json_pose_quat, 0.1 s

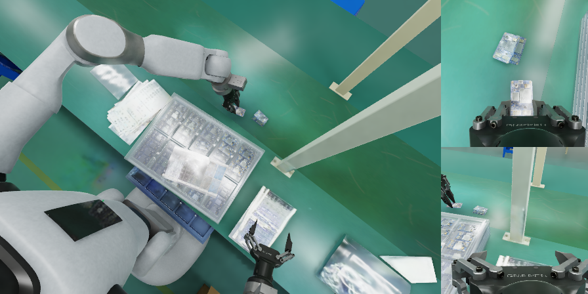R 304 -347 239, 79 20 -58, 28 -96 4, 102. L 597 12 52, 9 -31 -95, -96 -28 0, 33. Camera 270 -165 1009, 16 13 -98, 63 -78 0
{"right": {"position": [0.304, -0.347, 0.239], "rotation": [0.047, -0.879, -0.132, -0.456], "gripper": 0.102}, "left": {"position": [0.597, 0.012, 0.052], "rotation": [0.098, 0.790, -0.591, 0.130], "gripper": 0.033}}

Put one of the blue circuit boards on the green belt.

{"left": {"position": [0.611, 0.016, 0.028], "rotation": [0.098, 0.797, -0.580, 0.135], "gripper": 0.022}}
